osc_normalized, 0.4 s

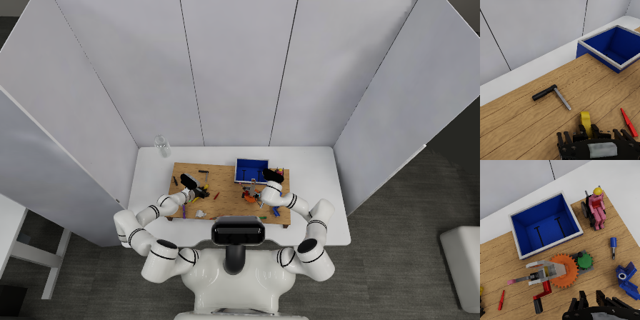R 340 -120 207, 27 4 -96, -40 -91 -15, 22. L 435 176 106, 53 -39 -76, -60 -80 -1, 14. Camera -162 13 1510, 48 -2 -87, -1 -100 2

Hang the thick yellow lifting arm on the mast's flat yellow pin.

[-0.046, 0.000, 0.077, 0.305, 0.050, -0.053, 0.31, -0.040, -0.075, 0.236, -0.065, 0.090, 0.082, 1.00]
